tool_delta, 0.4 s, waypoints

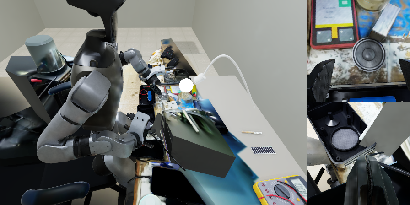R -27 515 386, 37 57 73, 89 1 -46, 0. L 39 521 658, 61 79 -5, -2 -6 -100, 76. Camera 577, 0 68 73, 100 -1 0

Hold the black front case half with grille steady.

R504494506502500499500 L503508502499500498501
